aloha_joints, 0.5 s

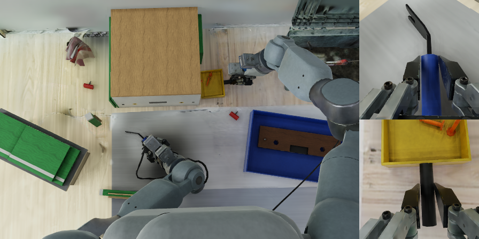R joints -4 68 -84 34 34 8 -44, 510 -179 30, -1 36 -93, 100 6 1, 19. L joints 67 -81 23 -73 -53 -24 -76, 300 151 18, 48 50 -72, 71 -71 -2, 22. Camera 133 31 1330, 18 -1 -98, -3 -100 0
[1.161, -1.409, 0.410, -1.267, -0.919, -0.415, -1.325, 0.22, -0.079, 1.183, -1.460, 0.601, 0.587, 0.148, -0.767, 0.18]

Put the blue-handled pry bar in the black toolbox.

[1.160, -1.410, 0.412, -1.262, -0.919, -0.417, -1.324, 0.44, -0.081, 1.185, -1.460, 0.593, 0.587, 0.152, -0.768, 0.41]
